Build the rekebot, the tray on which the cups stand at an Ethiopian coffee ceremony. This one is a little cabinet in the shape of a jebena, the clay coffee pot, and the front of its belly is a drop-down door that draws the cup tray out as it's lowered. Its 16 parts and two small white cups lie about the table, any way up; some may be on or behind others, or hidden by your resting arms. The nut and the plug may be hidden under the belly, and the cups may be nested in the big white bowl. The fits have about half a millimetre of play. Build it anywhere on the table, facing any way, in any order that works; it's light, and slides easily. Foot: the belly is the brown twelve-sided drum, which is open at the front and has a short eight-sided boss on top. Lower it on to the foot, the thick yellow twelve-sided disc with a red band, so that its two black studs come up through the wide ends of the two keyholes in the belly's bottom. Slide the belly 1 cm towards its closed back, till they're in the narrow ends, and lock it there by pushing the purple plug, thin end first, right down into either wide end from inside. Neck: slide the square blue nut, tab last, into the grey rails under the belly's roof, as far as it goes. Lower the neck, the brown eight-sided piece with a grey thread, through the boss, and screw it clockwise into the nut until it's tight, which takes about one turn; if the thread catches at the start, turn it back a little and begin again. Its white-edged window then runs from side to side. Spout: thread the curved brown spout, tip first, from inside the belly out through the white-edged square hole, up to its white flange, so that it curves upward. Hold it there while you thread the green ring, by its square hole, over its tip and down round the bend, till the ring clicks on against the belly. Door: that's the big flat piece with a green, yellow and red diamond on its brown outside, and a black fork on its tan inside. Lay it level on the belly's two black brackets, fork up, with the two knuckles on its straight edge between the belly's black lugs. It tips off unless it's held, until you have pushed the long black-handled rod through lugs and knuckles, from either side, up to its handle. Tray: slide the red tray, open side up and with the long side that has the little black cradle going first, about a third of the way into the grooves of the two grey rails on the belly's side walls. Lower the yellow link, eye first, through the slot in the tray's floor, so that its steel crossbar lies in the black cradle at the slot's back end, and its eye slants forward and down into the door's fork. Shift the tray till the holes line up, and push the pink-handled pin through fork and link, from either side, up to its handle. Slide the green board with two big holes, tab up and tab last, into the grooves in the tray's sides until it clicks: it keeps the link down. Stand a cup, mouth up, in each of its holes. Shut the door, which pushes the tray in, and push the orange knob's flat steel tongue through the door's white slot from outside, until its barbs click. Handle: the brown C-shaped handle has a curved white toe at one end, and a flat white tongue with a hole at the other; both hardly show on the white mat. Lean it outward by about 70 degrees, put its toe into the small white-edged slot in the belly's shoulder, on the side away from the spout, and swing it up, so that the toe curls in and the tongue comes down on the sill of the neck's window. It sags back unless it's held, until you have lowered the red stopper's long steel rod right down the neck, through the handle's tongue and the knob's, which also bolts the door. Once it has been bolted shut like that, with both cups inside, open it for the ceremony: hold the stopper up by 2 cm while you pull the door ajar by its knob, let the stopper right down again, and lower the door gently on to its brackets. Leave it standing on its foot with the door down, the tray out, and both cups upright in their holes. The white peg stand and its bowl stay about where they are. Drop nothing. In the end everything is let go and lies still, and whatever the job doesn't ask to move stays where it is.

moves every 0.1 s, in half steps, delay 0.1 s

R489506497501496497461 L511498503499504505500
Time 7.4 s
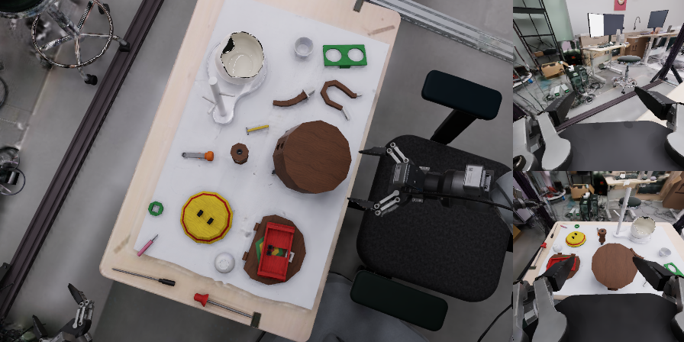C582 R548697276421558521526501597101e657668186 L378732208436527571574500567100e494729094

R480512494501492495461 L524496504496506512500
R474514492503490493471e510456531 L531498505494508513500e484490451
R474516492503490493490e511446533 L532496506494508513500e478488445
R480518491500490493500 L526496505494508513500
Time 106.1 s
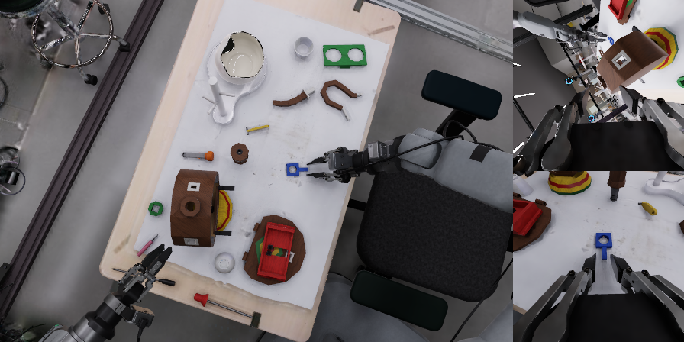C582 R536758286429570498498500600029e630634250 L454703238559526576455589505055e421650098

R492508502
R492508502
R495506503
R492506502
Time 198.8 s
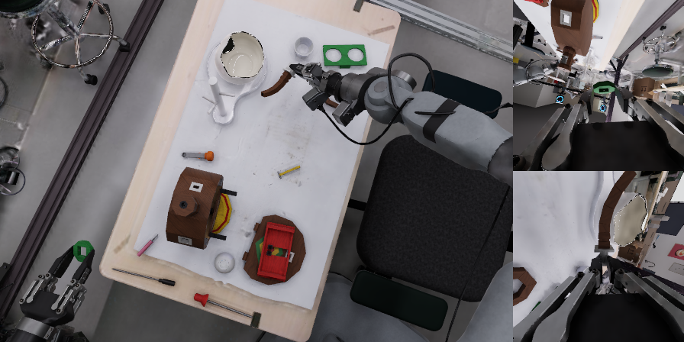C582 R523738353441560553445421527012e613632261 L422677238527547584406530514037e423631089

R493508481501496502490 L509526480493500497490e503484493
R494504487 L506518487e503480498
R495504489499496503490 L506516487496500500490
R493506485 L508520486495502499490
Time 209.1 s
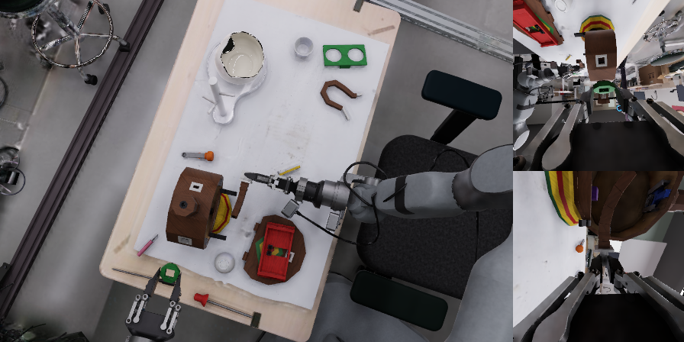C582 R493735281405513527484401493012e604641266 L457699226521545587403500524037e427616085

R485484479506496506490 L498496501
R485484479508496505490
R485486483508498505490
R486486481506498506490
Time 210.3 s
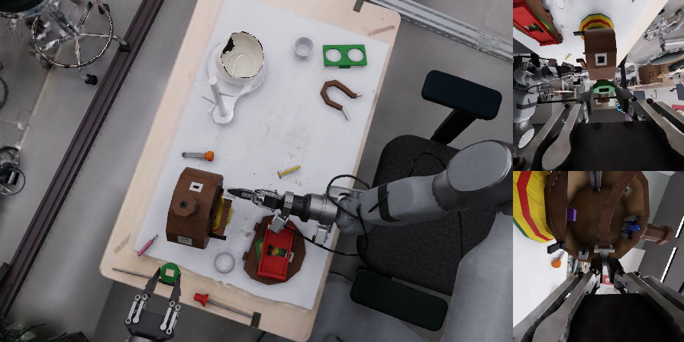C582 R482725271402499522496402479012e596643268 L457698226521545587403500524037e427616085

R475496501
R474500507
R473500509
R476502510
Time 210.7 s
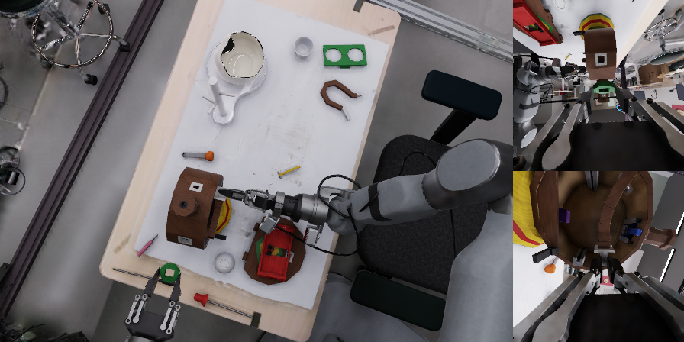C582 R477724271402498521497402478012e593644269 L457698226521545587403500524037e427616085

R476502507
R484502505
R487500506
R485502507
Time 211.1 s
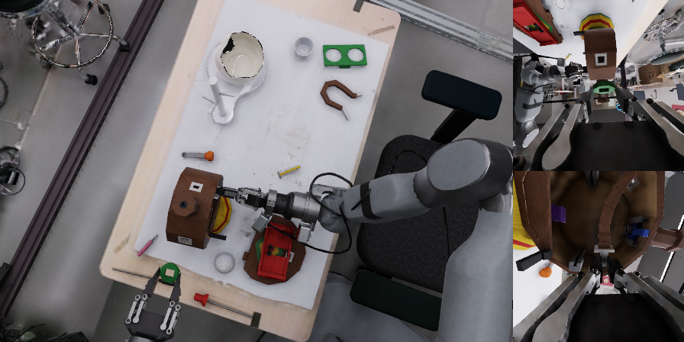C582 R473724272402498521497403478012e589644270 L457698226521545587403500524037e427616085

R484502508
R485502507
R487502506
R489502505
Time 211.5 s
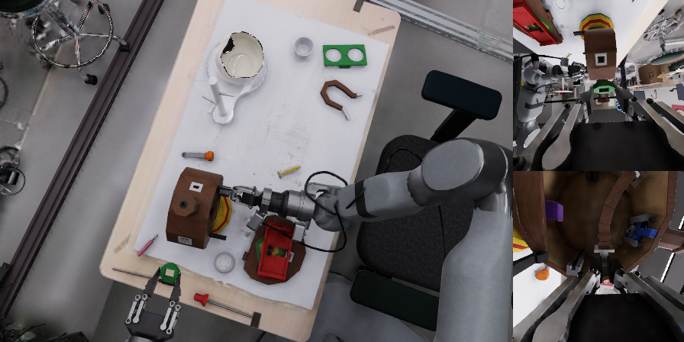C582 R470724273402498521497403478012e587645270 L457698226521545587403500524037e427616085

R490502503
R491502505
R491502505
R491502505
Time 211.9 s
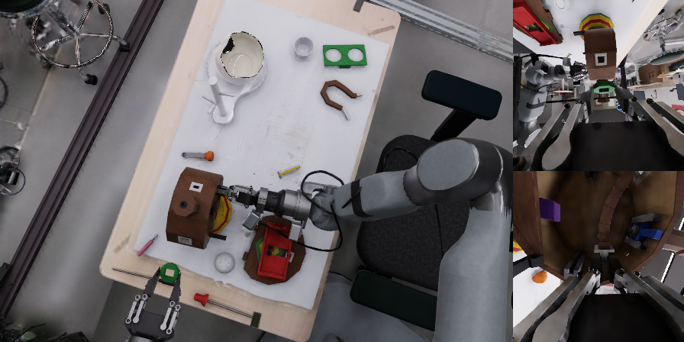C582 R468724273402498521497403478012e585645271 L457698226521545587403500524037e427616085

R491502505
R493502504
R496500500
R496498498e506506499
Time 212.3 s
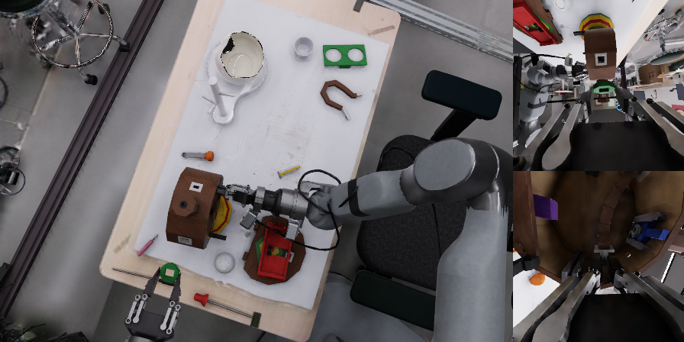C582 R466724273402498521497403478012e584645271 L457698226521545587403500524037e427616085

R496496493e506506499
R497496495
R497498495
R498498497
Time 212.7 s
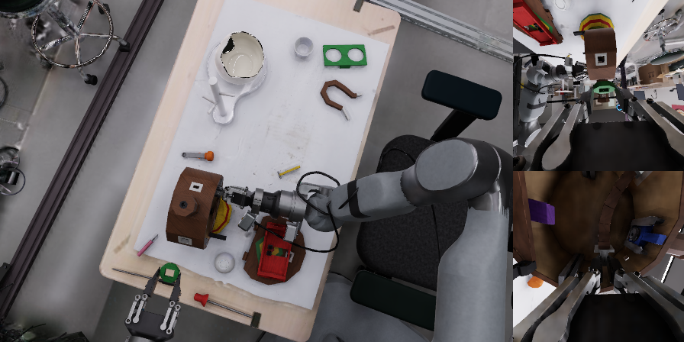C582 R465723272402498521497403478012e585645271 L457698226521545587403500524037e427616085

R498498497
hold
hold
hold
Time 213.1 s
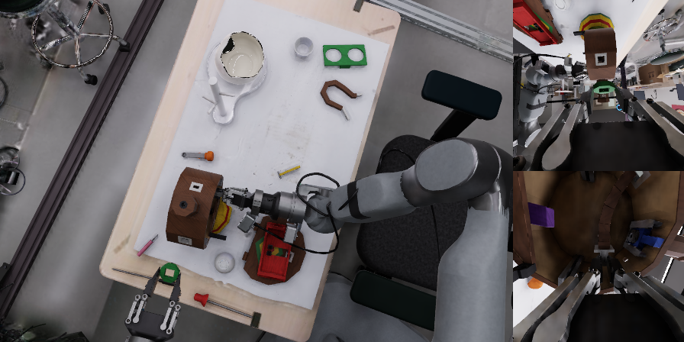C582 R465723272402499521497403478012e585645271 L457698226521545587403500524037e427616085

hold
hold
hold
R498498501
R496498500
R496498500
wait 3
R500496496
R498492489
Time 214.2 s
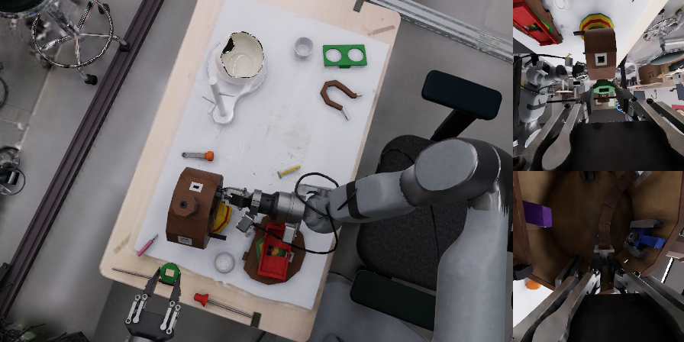C582 R464723272402499521497403478012e585645271 L457698226521545587403500524037e427616085

R498490485
R500492484
R501496490
hold
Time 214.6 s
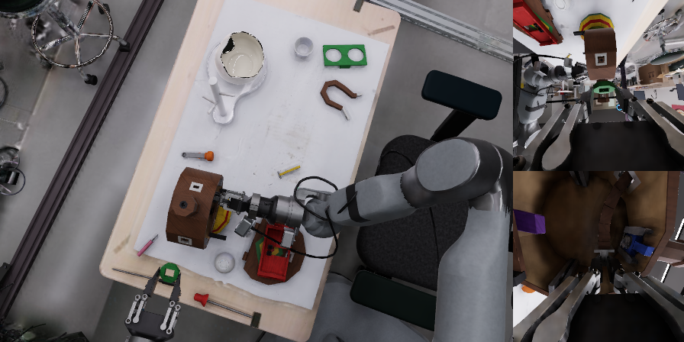C582 R463721269402498521497403478012e585644271 L457698226521545587403500524037e427616085

hold
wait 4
R497498490498500501490
R495496480494498501490
R495498480488498503490
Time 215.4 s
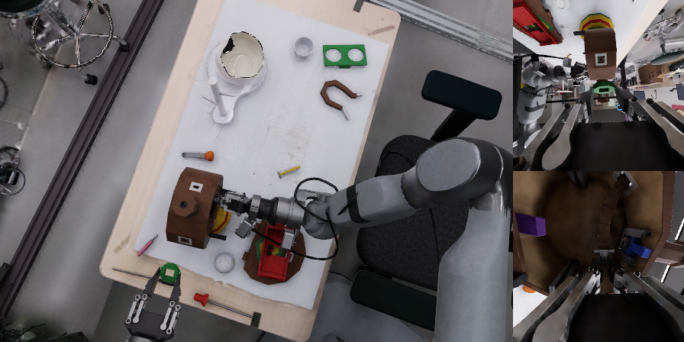C582 R463721268402499521497402479012e585645271 L457698226521545587403500524037e427616085

R495502484486500504490
R497506488484500505490
R497508488484498505490
R495508489486498504490
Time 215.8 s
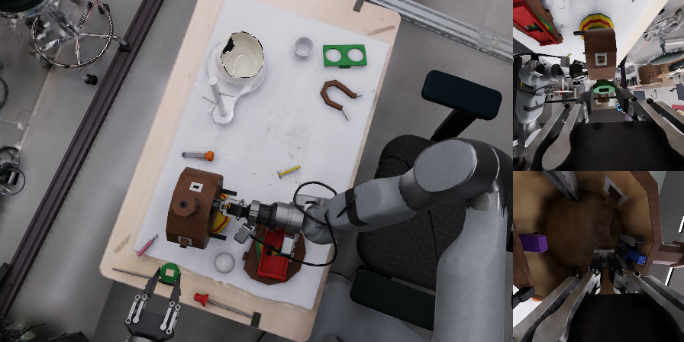C582 R463721265402498521499401489012e584646271 L457698226521545587403500524037e427616085

R494506490486500504490
R493504485484500505490
R494502483483500503490
R495504484485500502490
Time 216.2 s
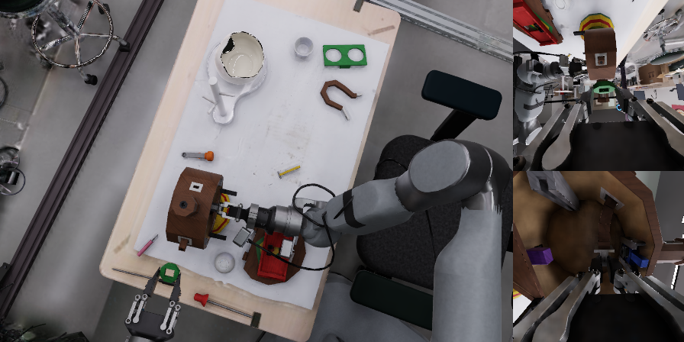C582 R462723263402498522502400499012e583648271 L457698226521545587403500524037e427616085

R496504486486498504490
R497504488484498505490
R498506492484500505490
R496506493486500504490
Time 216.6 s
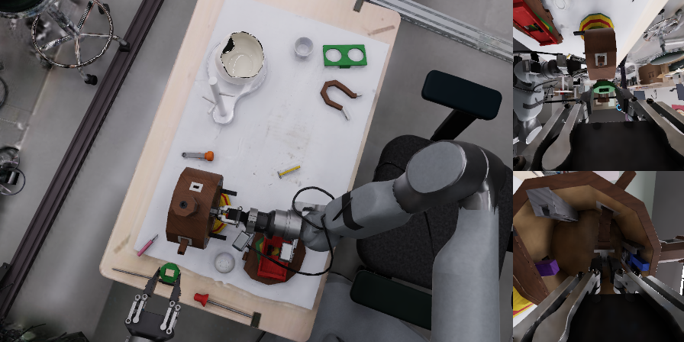C582 R462724260402498521504401511012e583650271 L457698226521545587403500524037e427616085

R495506491486500504490
R495504491486500504490
R497504490488500503490
R499502494492500502490
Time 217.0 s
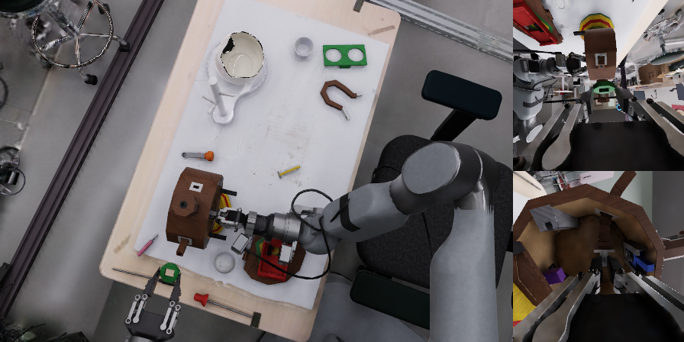C582 R461725259402498522506402520012e582652271 L457698226521545587403500524037e427616085

R498498492494500501490
R497496490494500501490
R495496489495500503490
R495498489495500503490
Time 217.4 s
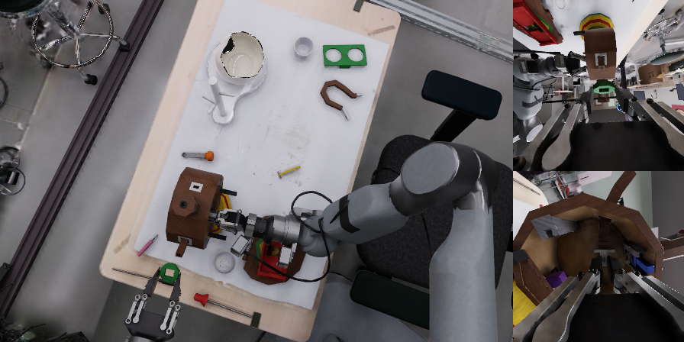C582 R461725258402498522507403524012e582652271 L457698226521545587403500524037e427616085

R497498490
R498498492492498502490
R498502492486500504490
R498504492483500503490
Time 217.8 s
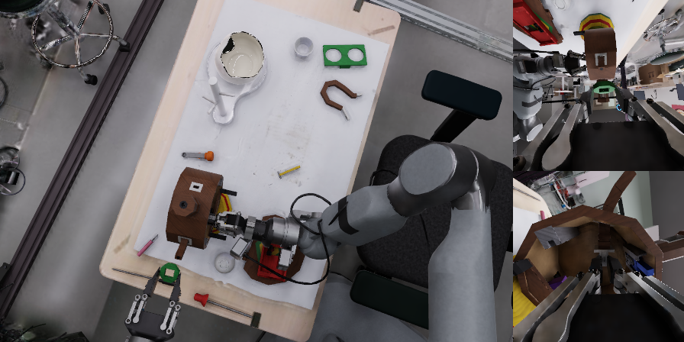C582 R461725256402498522509405529012e581653270 L457698226521545587403500524037e427616085

R495504489484500505490
R497500495492500502490
R498500497
hold
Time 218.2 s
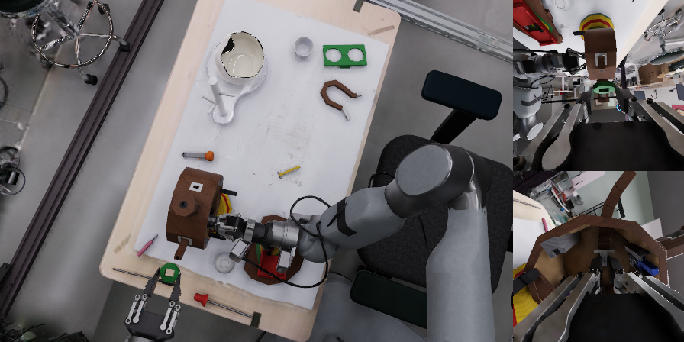C582 R460726255403498522510407536012e581655270 L457698226521545587403500524037e427617085

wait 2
R499500498497500502490 L501506502
R498500497494500501490 L500510504
R498502497494500501490 L502516503498498501490
R497500495492498502490 L500516504
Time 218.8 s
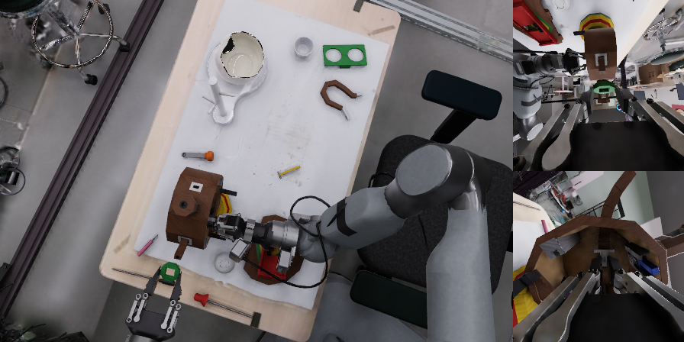C582 R460726254403498522511408539012e581655270 L457699227520545587403500523037e427617085

R497502495492498502490 L505510501
R497502499494500501490 L503506501
R496502498494500501490
R497500495495500503490
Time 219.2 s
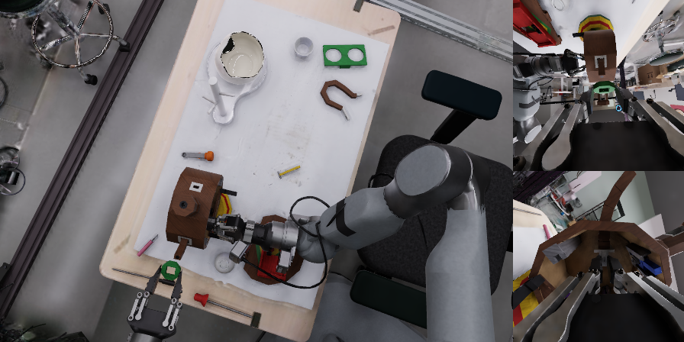C582 R460726253402498521512411543012e580655270 L457700227520545587403499523037e426617086

R497500495495500503490
R497500495494500501490
R498498492
R498496489
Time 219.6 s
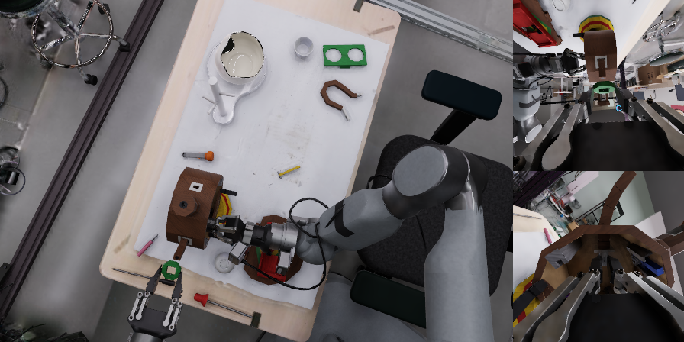C582 R460726252402497522513412547012e580656270 L457700227520545587403499523037e426617087

R497494490
R498494492e508506498
R498494492e509506499
R498494492
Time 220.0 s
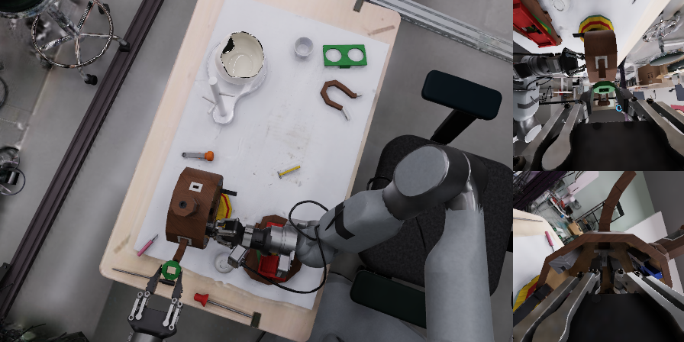C582 R459725251402497521513413547012e580657270 L457700227520545587403499523037e426617087

R498494492
R498494492
R497496495
R497496495
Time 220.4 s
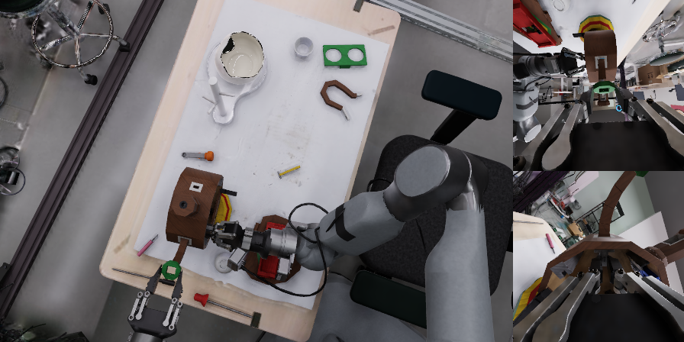C582 R459724249402497521513413547012e581657270 L457700227520545587403499523037e426617087

R496494493
R497494490
R497494490
R496494493
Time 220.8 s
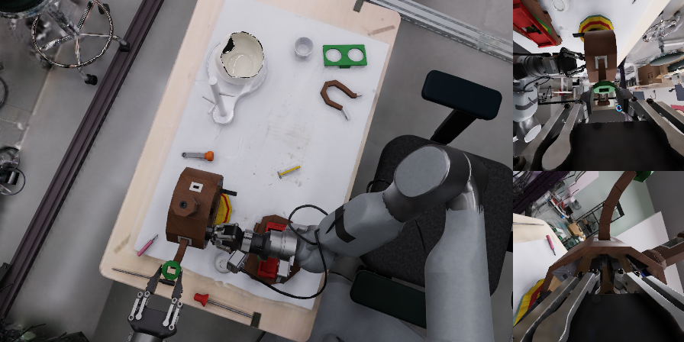C582 R459724248402497522513413547012e581657270 L457700227520545587403499523037e426617087

R498496497
hold
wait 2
L500506500
L501510502499498498490
